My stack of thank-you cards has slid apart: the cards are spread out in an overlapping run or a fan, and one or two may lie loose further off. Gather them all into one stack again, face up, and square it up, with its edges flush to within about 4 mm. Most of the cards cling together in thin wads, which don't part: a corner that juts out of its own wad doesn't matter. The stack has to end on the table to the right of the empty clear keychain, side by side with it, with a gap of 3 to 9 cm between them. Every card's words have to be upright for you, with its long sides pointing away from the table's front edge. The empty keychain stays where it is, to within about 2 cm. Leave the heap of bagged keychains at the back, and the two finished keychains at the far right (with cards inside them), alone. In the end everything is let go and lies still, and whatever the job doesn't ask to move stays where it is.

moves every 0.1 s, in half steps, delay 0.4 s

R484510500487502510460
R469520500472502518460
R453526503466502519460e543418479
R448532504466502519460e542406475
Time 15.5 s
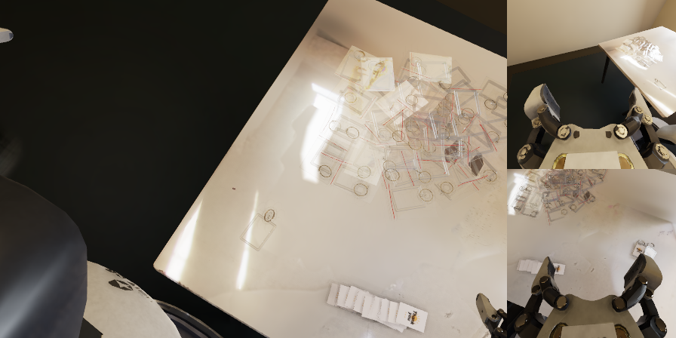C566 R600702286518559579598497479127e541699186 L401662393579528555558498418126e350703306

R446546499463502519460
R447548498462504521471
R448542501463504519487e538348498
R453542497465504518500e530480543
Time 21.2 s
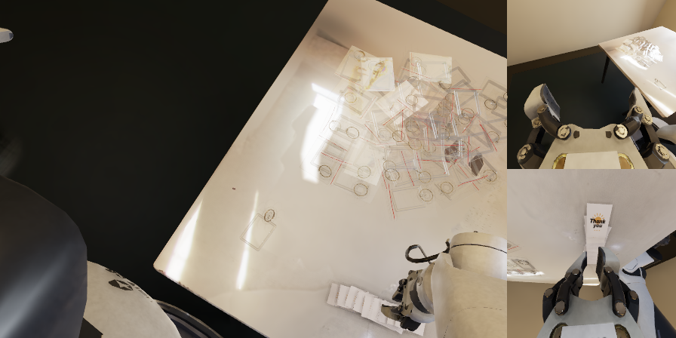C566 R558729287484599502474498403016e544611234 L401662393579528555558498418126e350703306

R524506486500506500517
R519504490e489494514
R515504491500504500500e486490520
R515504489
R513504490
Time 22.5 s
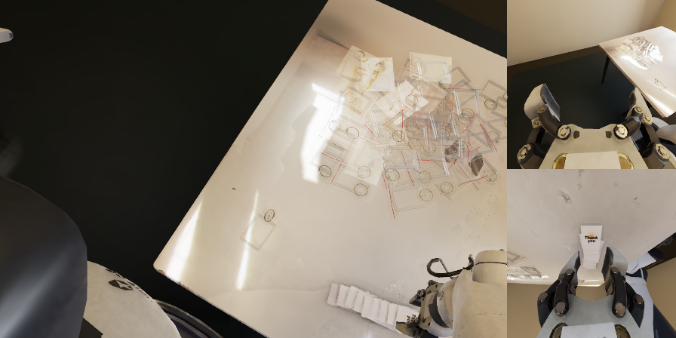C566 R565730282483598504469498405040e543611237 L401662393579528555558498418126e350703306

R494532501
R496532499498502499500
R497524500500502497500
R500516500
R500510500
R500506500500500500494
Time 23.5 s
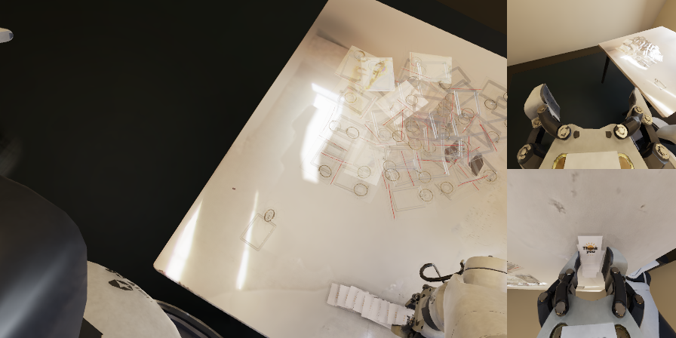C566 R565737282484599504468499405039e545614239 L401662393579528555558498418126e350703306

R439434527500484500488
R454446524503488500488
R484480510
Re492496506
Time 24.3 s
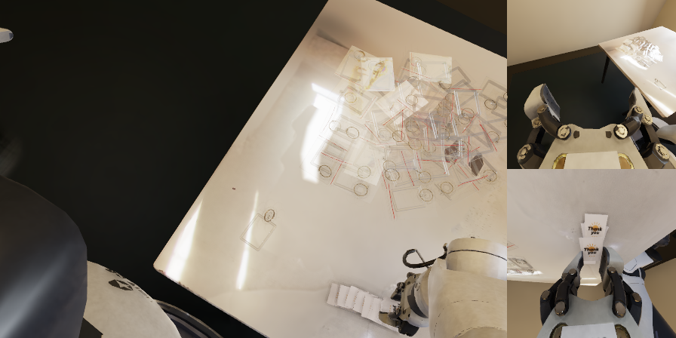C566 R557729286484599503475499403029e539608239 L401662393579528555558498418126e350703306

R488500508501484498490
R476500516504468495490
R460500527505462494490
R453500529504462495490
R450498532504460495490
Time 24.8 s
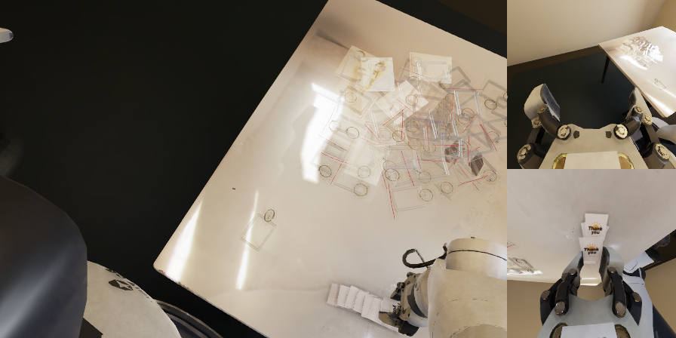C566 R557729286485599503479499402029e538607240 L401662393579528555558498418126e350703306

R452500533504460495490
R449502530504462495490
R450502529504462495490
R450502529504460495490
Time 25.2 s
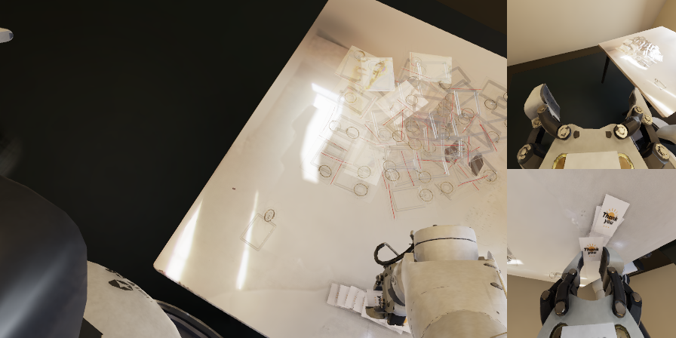C566 R549729291489599502506503400029e536606243 L401662393579528555558498418126e350703306

R450502532501460496490
R450504529501462496490
R452504530501462496490e489506522
R452508530501460496490e491508524
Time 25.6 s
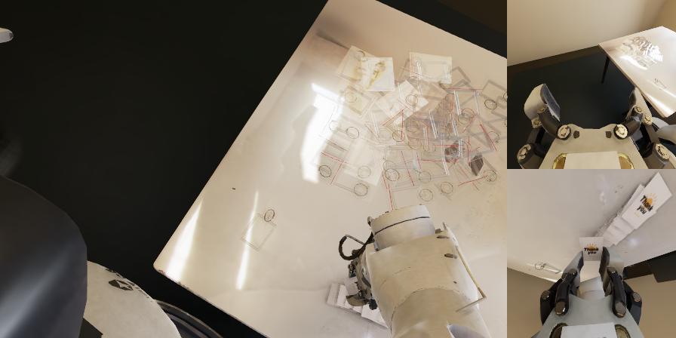C566 R540729297492600502533505406029e532606247 L401662393579528555558498418126e350703306

R450510532501460496490
R452514530501460496490
R455516530500462497490
R464522522500462497490
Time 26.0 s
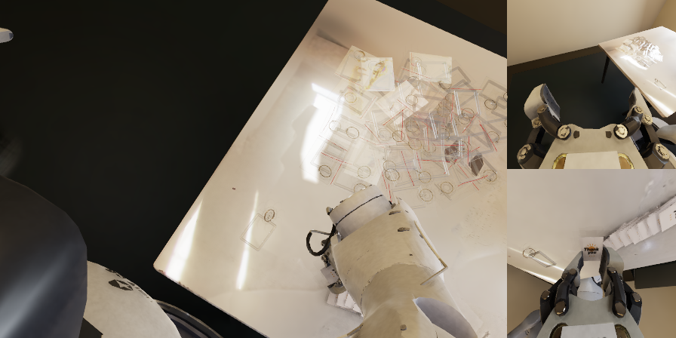C566 R531730303496600501558503419029e529606252 L401662393579528555558498418126e350703306

R476524516501462496490
R486522507498478499490
R493520502497494500490
R499514502
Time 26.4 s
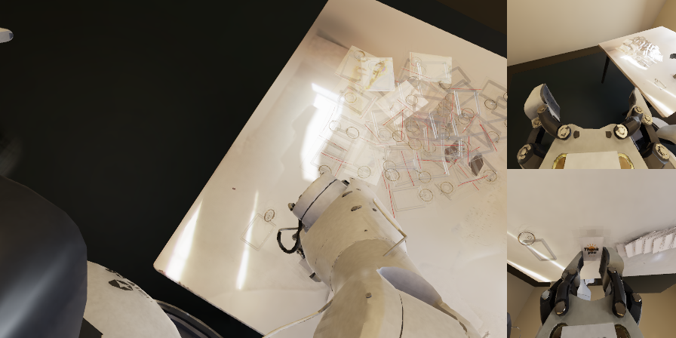C566 R523733308499600501578501438029e525608258 L401662393579528555558498418126e350703306

R499510502
R502504501501500498514
R502502501501500498513
R507478495500508500510
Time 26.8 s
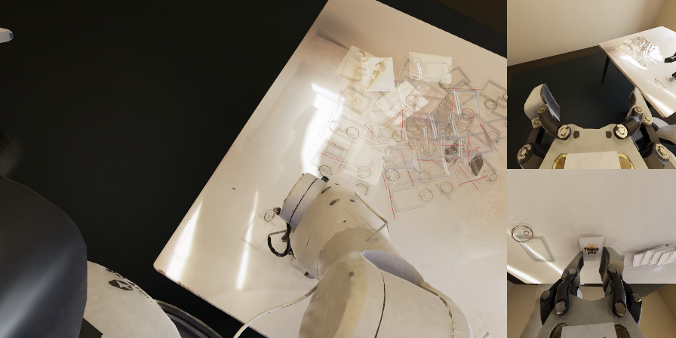C566 R521737309500600500584500446029e524610262 L401662393579528555558498418126e350703306

R513454490500516500500e509476464
R511464496500510500500e509482471
R500488503
hold
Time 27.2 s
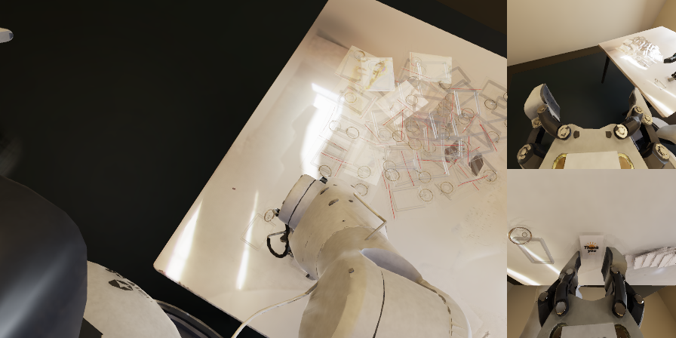C566 R522736309500600500583500444040e524610261 L401662393579528555558498418126e350703306

hold
hold
hold
R511496493502516501500
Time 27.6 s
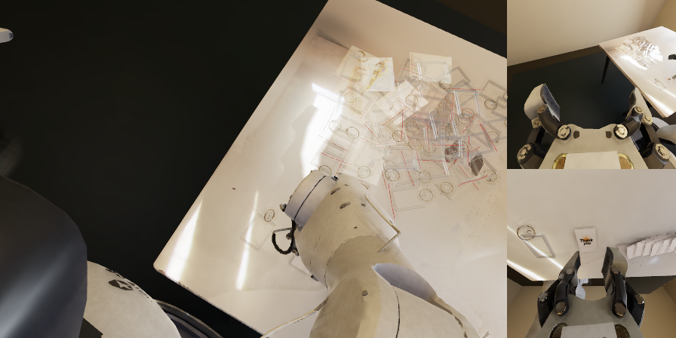C566 R524732308500600500580500440040e526608257 L401662393579528555558498418126e350703306

R524492484502532504500
R540490473501538506500
R545492470501538506500
R550494468499538504500
R548496467499538504500
R547496469499540504500
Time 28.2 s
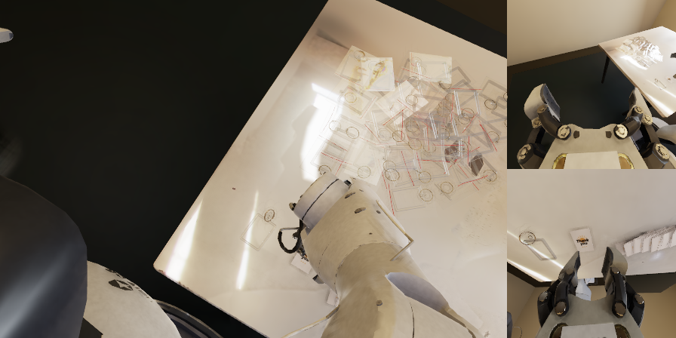C566 R527731306497600501569502427040e529608254 L401662393579528555558498418126e350703306

R548498467499540504500
R550498468499538504500e532506459
R548498467498538506500e530508460
R547498471498540506500
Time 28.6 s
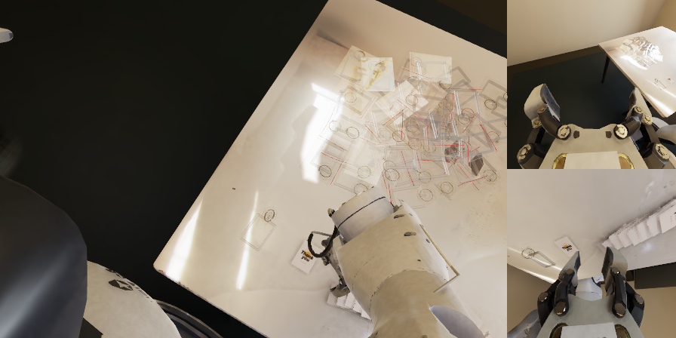C566 R536730300494600502546504411040e534607247 L401662393579528555558498418126e350703306

R550498471497540503500
R551500470497538503500
R548500470498536506500
R532500480497522503500
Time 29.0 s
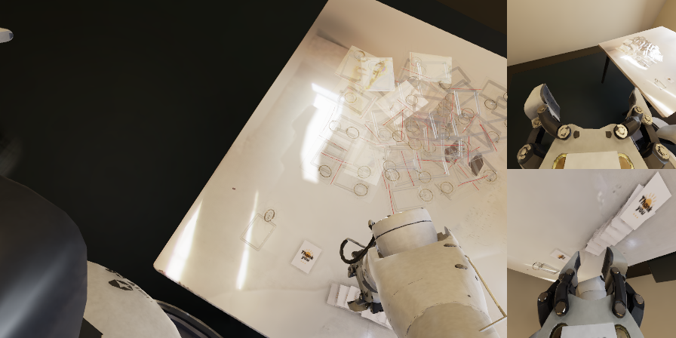C566 R545730293490599502520504402040e539608241 L401662393579528555558498418126e350703306

R526500485499518502500
R524500486499520502500
R527500483499520502500
R521500487499516502500
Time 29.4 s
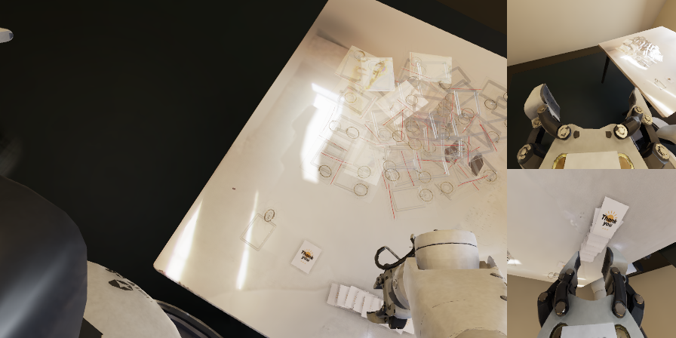C566 R553730288487599503498502400040e542609236 L401662393579528555558498418126e350703306

R516500490499512502500e495496506
R514500493499512502500e493496512
R515500491499514502500
R513502490497516503500
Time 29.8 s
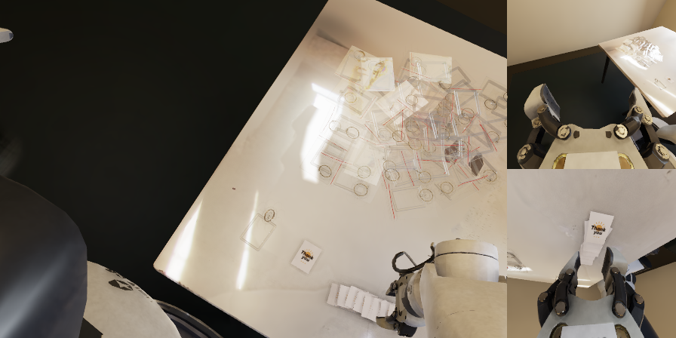C566 R557730286486599504485502401040e543610235 L401662393579528555558498418126e350703306

R515504489496518502500
R513504490496514502500
R508502494499508502500
R504500498e494496508
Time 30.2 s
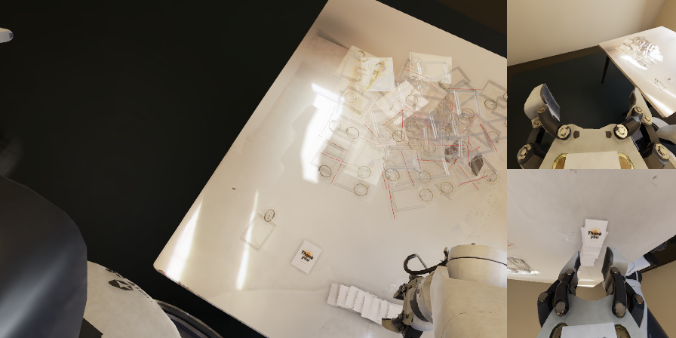C566 R559730284484599504476501403040e542609236 L401662393579528555558498418126e350703306

Re492496509
hold
hold
hold
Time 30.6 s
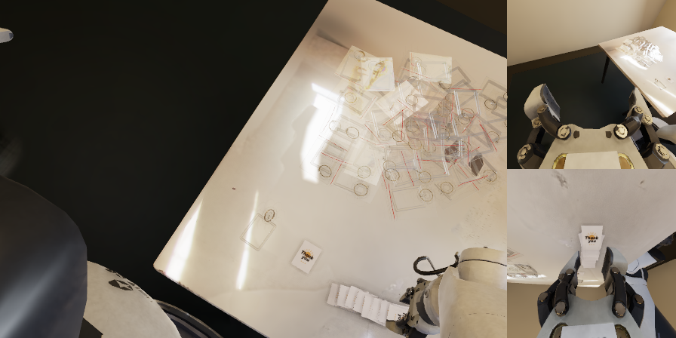C566 R561731284484599505470499405040e542610236 L401662393579528555558498418126e350703306

hold
R498516499
R494532501
R496532499
R498524499
R502514501
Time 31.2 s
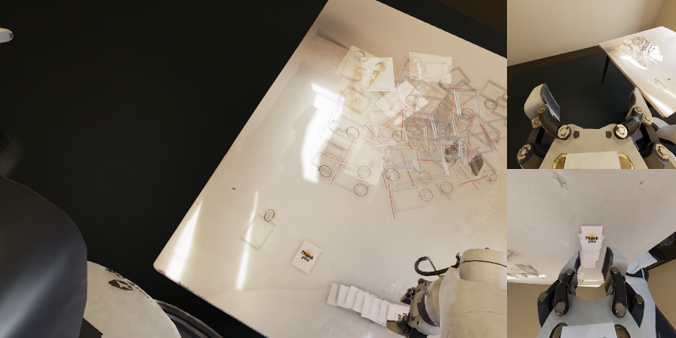C566 R561731284484599505469500405040e542610237 L401662393579528555558498418126e350703306

R502510501
R503504503500500500494
R504502501500500500494
R503500500501500498477
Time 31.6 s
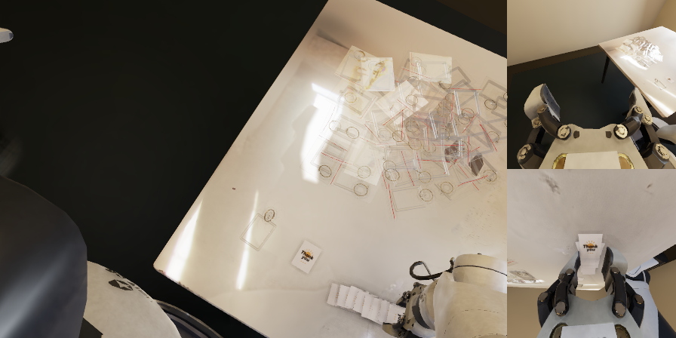C566 R561737283484599504469499405040e544612239 L401662393579528555558498418126e350703306

R500500500500500500480
R469466513500492500484
R438434524500484500486
R454448524503486500488
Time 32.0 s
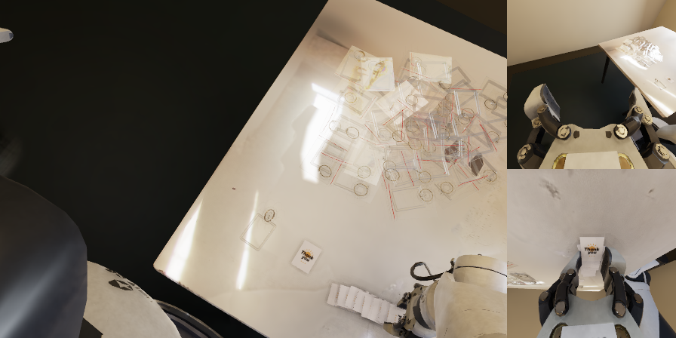C566 R561737283484599504469499405033e543612239 L401662393579528555558498418126e350703306

R484480510503494500488
R498498499500500500488
hold
hold
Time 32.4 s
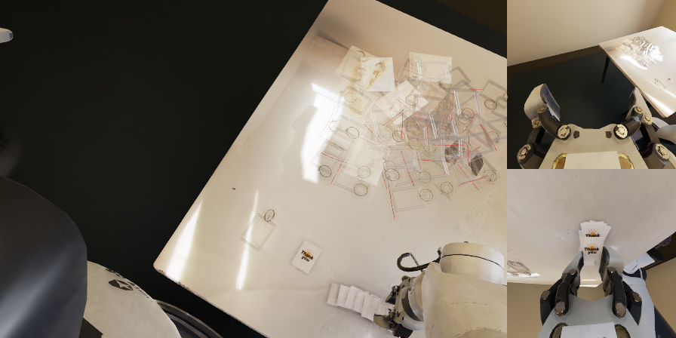C566 R554729286484599504476500403028e540608239 L401662393579528555558498418126e350703306

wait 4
R488500508501484498490
R477500515504468495490
R463500526505460494490
R456500528505460494490
R453500531504462495490
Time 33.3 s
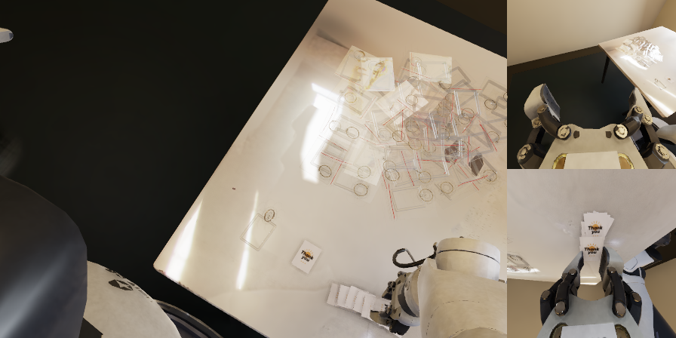C566 R554729286484599503480500402028e539607239 L401662393579528555558498418126e350703306

R455502530504462495490
R456502531504460495490
R455502530503460497490
R453504531501460496490
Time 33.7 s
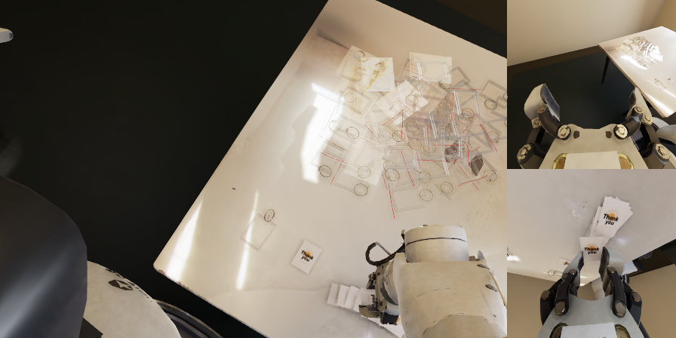C566 R546729292488599503507503400028e536606241 L401662393579528555558498418126e350703306

R455504530502462494490
R455504530503462497490
R456506528501460496490
R456508531501460496490
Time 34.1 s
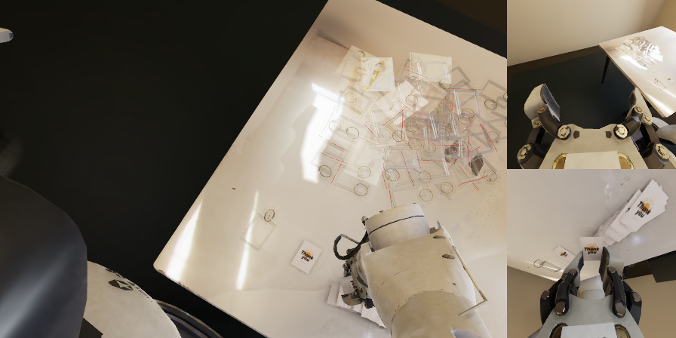C566 R538729298492600502535504406028e533606246 L401662393579528555558498418126e350703306

R456508531501460496490e490510528
R457514530501460496490e491514529
R457518530501462496490
R467522522500462497490
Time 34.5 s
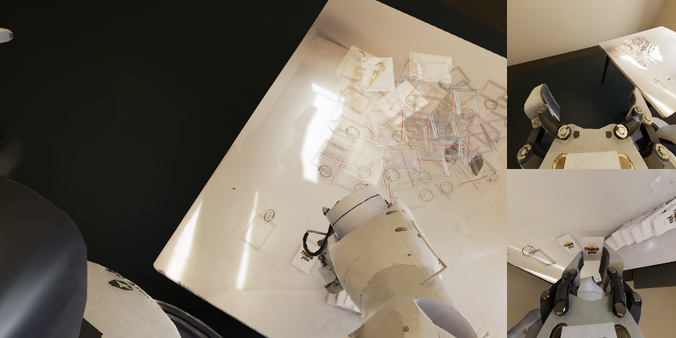C566 R530730303495600501559504420028e529607252 L401662393579528555558498418126e350703306

R477524515498460496490
R488522508500478497490
R492520504
R496514502
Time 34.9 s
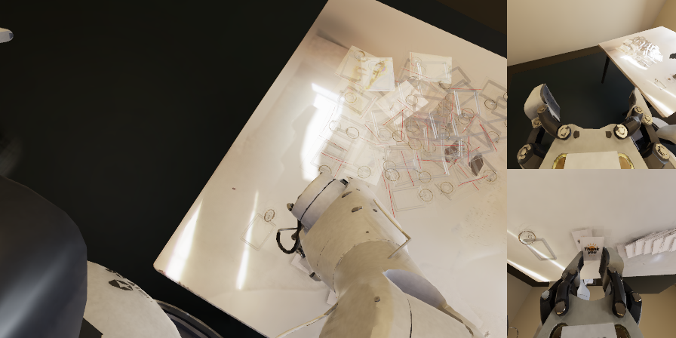C566 R523733308499600501580501439028e527609258 L401662393579528555558498418126e350703306

R497510500
R499506502500500500517
R499504502500500500517
R507478498500508500513
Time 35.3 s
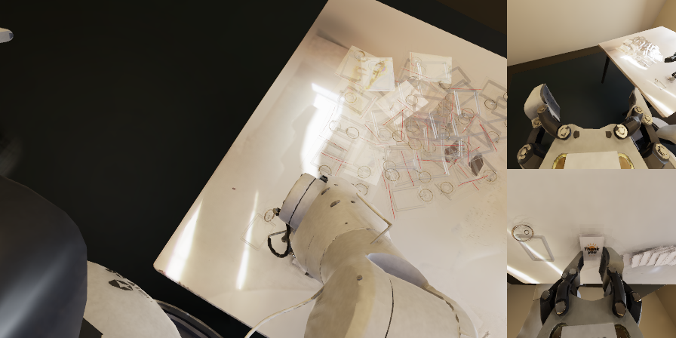C566 R522737309500600500585500447028e525611261 L401662393579528555558498418126e350703306

R514456493500516500500
R513466497502510501500
R503488500e509496486
hold
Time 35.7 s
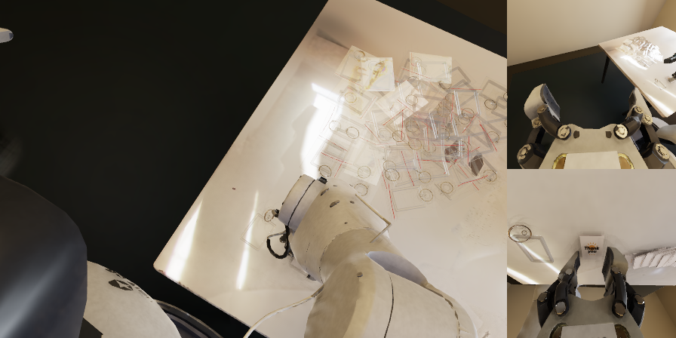C566 R522736309500600500584500446044e526610260 L401662393579528555558498418126e350703306

hold
hold
hold
hold
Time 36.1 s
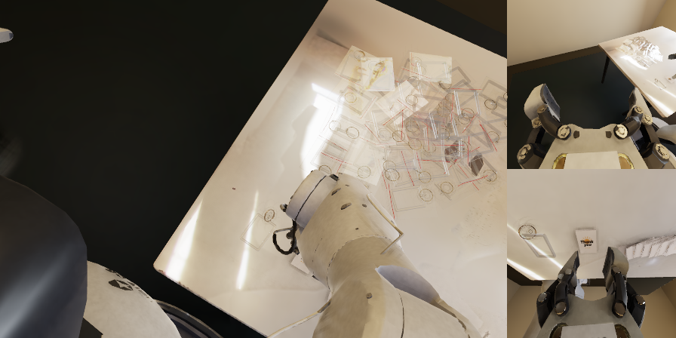C566 R524732308500600501581500442044e526608257 L401662393579528555558498418126e350703306

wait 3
R500494500500516500500
R500488500498532499500
R502490501501568498500
R502494504501600498500
R521496487500576503500
R539496475501546506500
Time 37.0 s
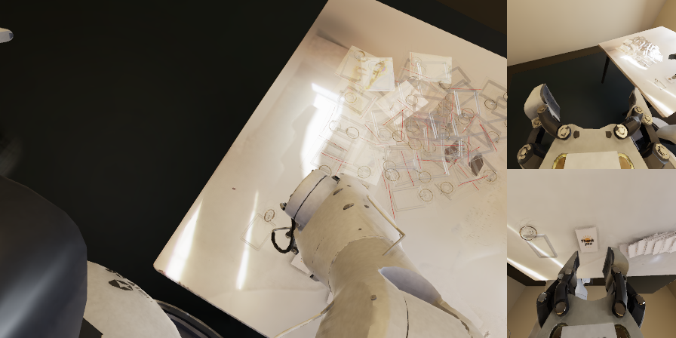C566 R523731308500600499574500433044e527608256 L401662393579528555558498418126e350703306

R557496462501538506500
R563496459503536505500
R543496473503524503500
R544498472500524503500
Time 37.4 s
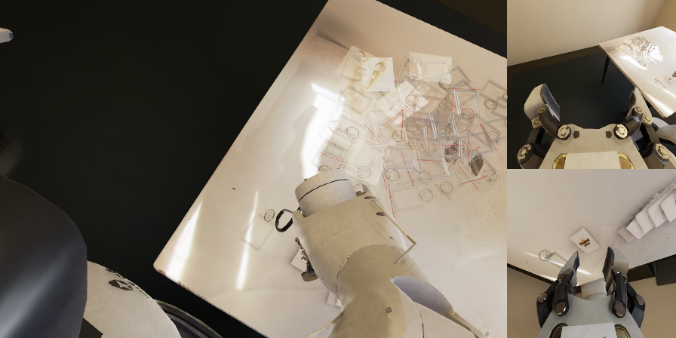C566 R526730306497600501529501404044e530608253 L401662393579528555558498418126e350703306

R552498465501532506500
R545498470499524504500
R544498472499524504500
R552496468501530506500
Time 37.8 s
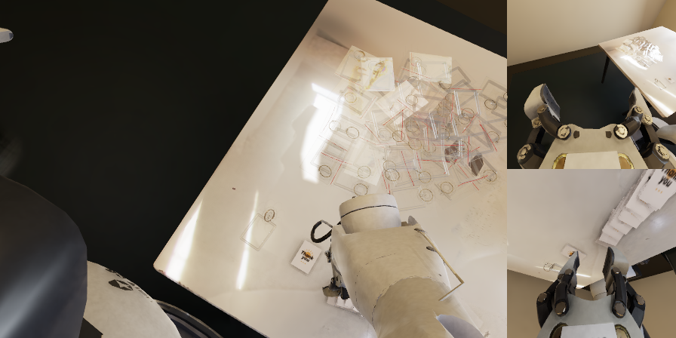C566 R535730299494600503510503401044e535607246 L401662393579528555558498418126e350703306

R546498473500524503500
R539498478500520503500
R536498478501520506500
R539498478500520503500
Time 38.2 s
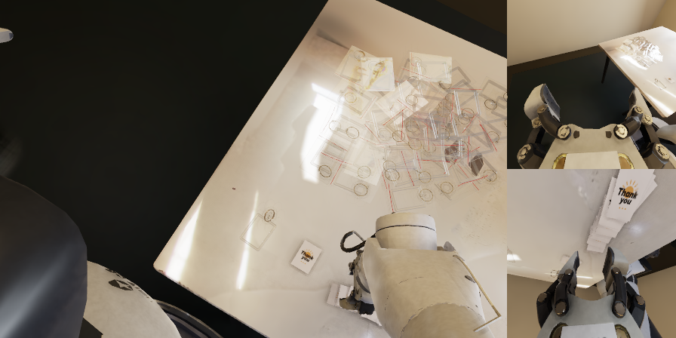C566 R544730292490599503490502401044e538607240 L401662393579528555558498418126e350703306

R531498484500518503500e499498494
R522498489500512500500
R520498491500512500500
R518498491500512503500
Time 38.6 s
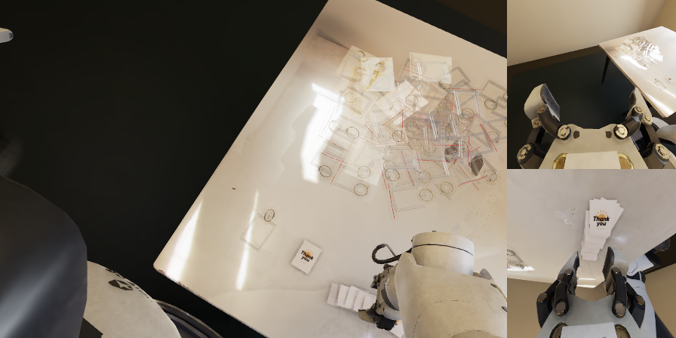C566 R551730288488599505477502403044e540608236 L401662393579528555558498418126e350703306

R518500491499512502500
R516498493499512502500
R516500493499512502500
R518500491500514503500
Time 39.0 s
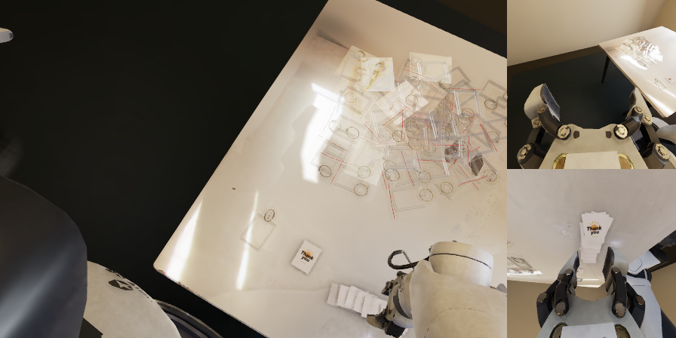C566 R554730285486599505469501405044e541608235 L401662393579528555558498418126e350703306

R515500494500510500500e494496508
R511500496e491494511
R506498499
hold
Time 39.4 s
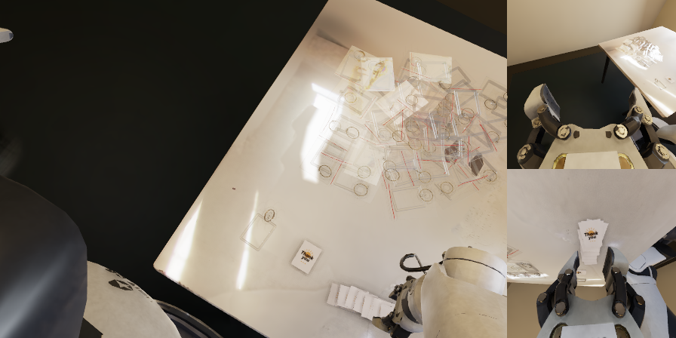C566 R556730284485599506461500408044e541608235 L401662393579528555558498418126e350703306

hold
hold
R500516500
R497534500
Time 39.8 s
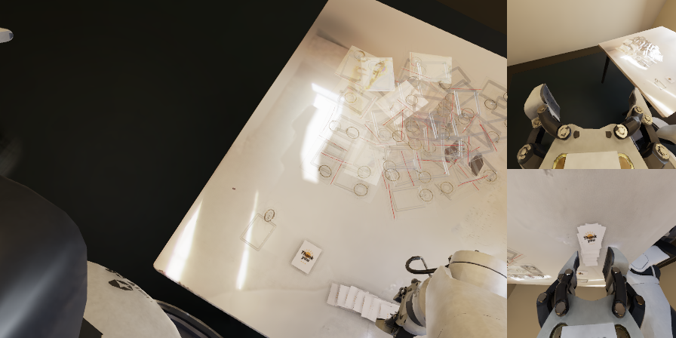C566 R557730284485599506460500409044e541608236 L401662393579528555558498418126e350703306

R497534497497500503500
R498524499495500503500
R504514501
R503510500
R503506500500498500494
R503502500500498500494
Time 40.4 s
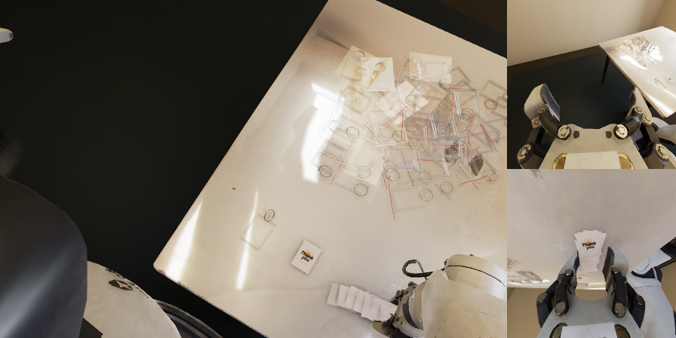C566 R557736283485599505459498409044e542610238 L401662393579528555558498418126e350703306

R503500503500500500477
R502500501500500500481
R472468515500492500488
R440436531500484500488
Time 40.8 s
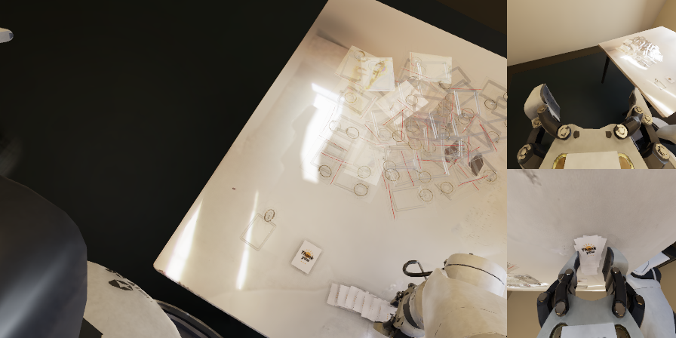C566 R558737283484599504460497408039e543611239 L401662393579528555558498418126e350703306

R455448530503488500488
R485482511
hold
Re495498506
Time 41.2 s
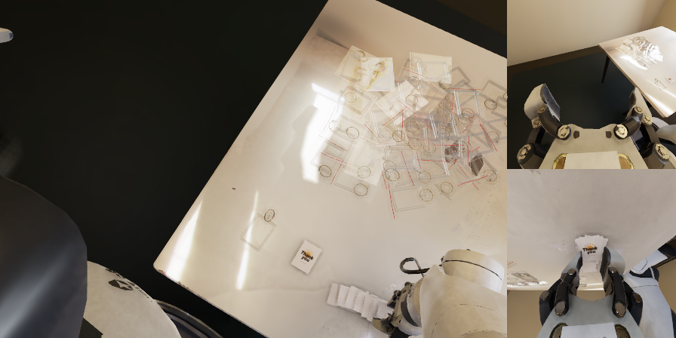C566 R553731286484599503464497407033e541610239 L401662393579528555558498418126e350703306

Re495498506
hold
hold
hold
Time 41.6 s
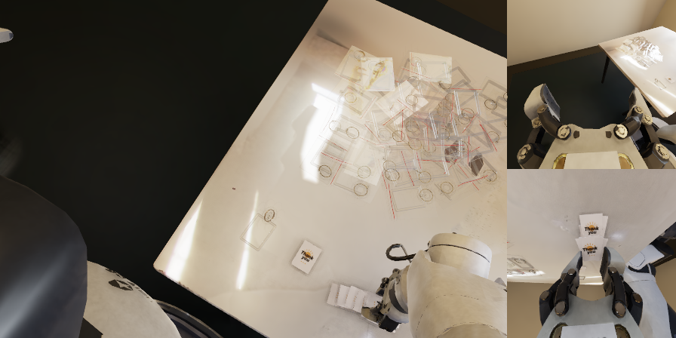C566 R551729287484599504466498406033e538607239 L401662393579528555558498418126e350703306

R500500500507454498490
R500500500515406497490
R480498517514420499490
R469496529509444495490
R456498534505458494490
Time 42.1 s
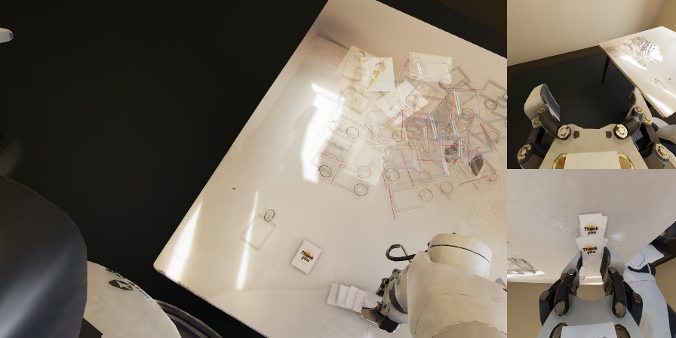C566 R551729286485599502478499402033e538607239 L401662393579528555558498418126e350703306

R449500533502462494490
R447502536502460494490
R447502536502460494490
R447502536502460494490e487504531
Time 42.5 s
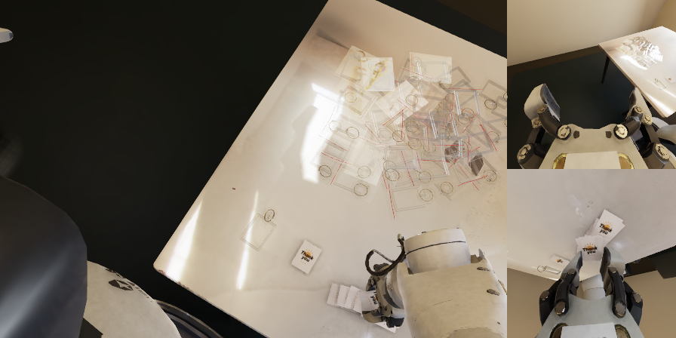C566 R547729291488599503523506403032e539608238 L401662393579528555558498418126e350703306

R447504536501460493490e487506531
R447506536499462494490
R448506538501462496490
R451510537501460496490
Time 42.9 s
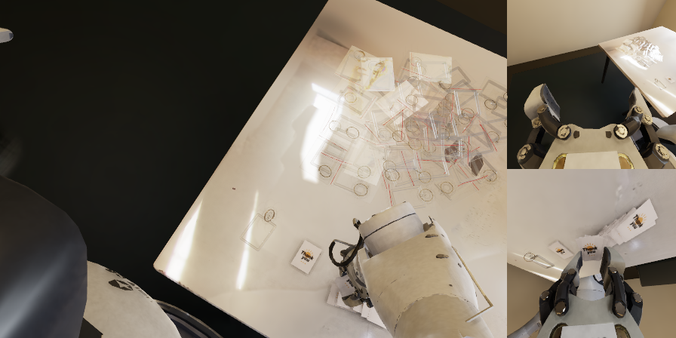C566 R537729298492600502549506413032e535607245 L401662393579528555558498418126e350703306

R452514536499460494490
R461520528499462494490
R472524521499462494490
R485524509498478496490
